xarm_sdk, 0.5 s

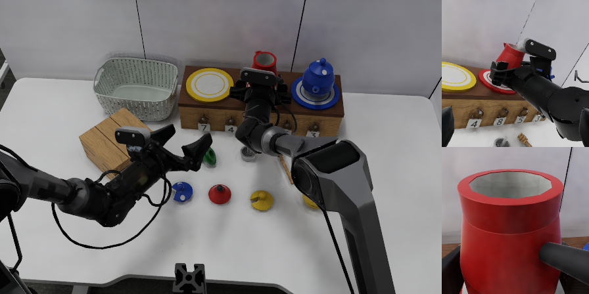R 581 -92 151, 98 -7 -17, -7 -100 0, 70. L 337 57 213, 83 -55 -6, -49 -78 39, 99. Camera -205 -59 891, 61 5 -79, 9 -100 0
right.set_servo_cartesian([580.7, -92.2, 151.1, 178.6, -80.1, -2.5])
right.set_gripper_position(595)
left.set_servo_cartesian([336.9, 56.8, 213.2, 98.9, -66.7, 48.4])
left.set_gripper_position(843)

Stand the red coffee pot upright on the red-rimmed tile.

right.set_servo_cartesian([591.9, -94.2, 134.2, 176.4, -79.7, -0.4])
right.set_gripper_position(244)
left.set_servo_cartesian([337.0, 57.0, 213.4, 98.8, -66.7, 48.6])
left.set_gripper_position(850)
